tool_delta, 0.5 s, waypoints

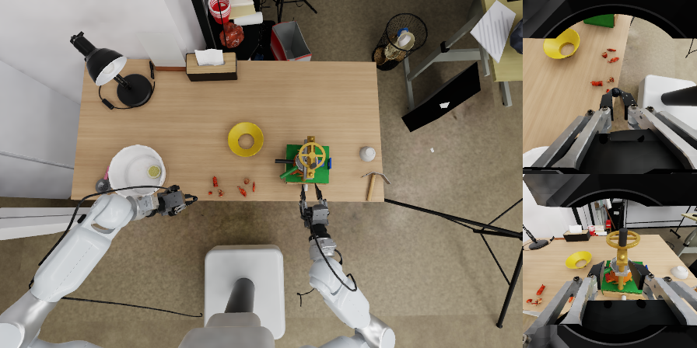R 168 885 69, -8 38 92, 100 5 7, 45. L -251 958 29, 56 82 15, 27 -1 -96, 14. Camera 1127, 0 99 13, 100 0 0

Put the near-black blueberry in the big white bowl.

R544515506496492496499 L454462461504500495486
